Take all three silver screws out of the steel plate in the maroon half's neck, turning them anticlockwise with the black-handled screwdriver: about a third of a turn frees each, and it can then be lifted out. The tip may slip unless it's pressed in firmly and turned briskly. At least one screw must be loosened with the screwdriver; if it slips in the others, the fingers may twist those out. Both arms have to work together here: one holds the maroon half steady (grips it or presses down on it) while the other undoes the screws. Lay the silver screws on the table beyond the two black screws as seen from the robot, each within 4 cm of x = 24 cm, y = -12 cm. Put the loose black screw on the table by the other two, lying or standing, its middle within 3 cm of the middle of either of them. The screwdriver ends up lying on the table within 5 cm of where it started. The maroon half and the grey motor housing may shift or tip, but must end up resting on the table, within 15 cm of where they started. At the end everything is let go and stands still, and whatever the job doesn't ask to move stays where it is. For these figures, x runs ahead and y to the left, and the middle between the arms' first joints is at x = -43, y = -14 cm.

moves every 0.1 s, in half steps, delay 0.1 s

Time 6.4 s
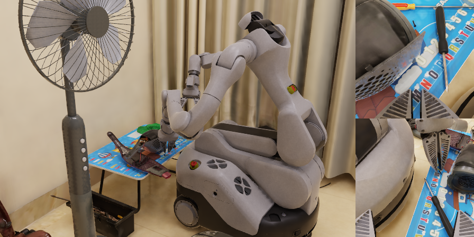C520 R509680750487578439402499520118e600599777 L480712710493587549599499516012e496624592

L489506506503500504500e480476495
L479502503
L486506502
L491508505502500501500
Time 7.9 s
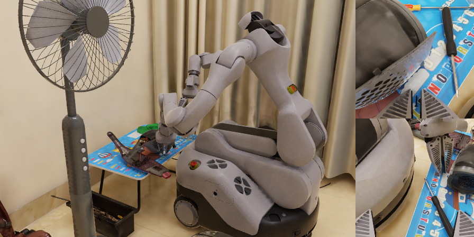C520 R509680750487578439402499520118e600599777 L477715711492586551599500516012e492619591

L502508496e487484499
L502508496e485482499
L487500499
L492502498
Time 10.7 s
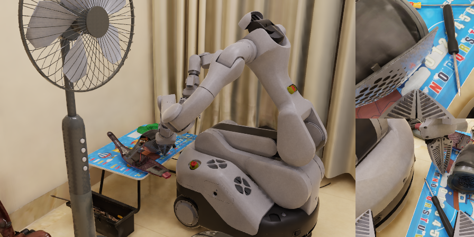C520 R509680750487578439402499520118e600599777 L477716711491586551599500516000e489615591

L501492498
L505484494
L505474489
L511468481
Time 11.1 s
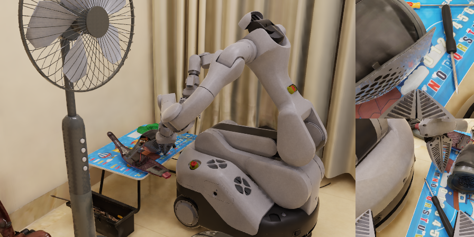C520 R509680750487578439402499520118e600599777 L478714709492586551599500516000e489614590

L515468476e495472473
L515472476e491468476
L507472481
L499480493
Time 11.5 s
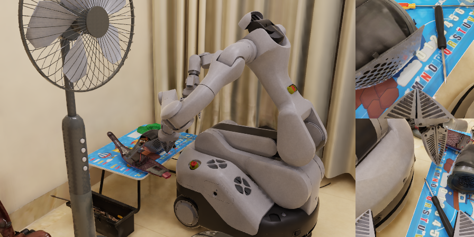C520 R509680750487578439402499520118e600599777 L481708704492586550599500516000e488610586

L501492498
hold
L498496504
L496496503
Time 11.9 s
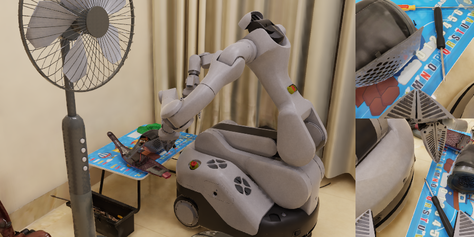C520 R509680750487578439402499520118e600599777 L482708704492586550599500516000e488609584

L498496504
L498496504
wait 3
L517494526504492500500
L533490548508484502500
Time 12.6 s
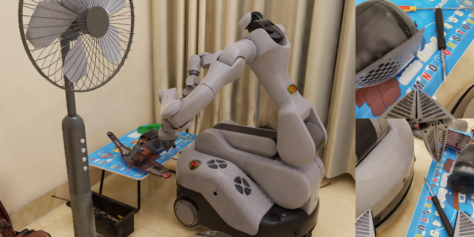C520 R509680750487578439402499520118e600599777 L481707705490586551598501518000e489611585

L551492561511482501500
L552492564513482501500
L548492562511482501500e532554535
L534494569509482500500e526550552
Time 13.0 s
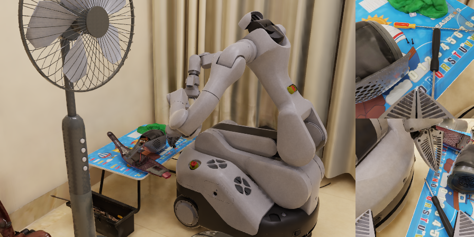C520 R509680750487578439402499520118e600599777 L488705716482582555595501530000e496622591

L511494576506480501500
L505492571506482501500
L500496571504484500500
L486498573503484499500
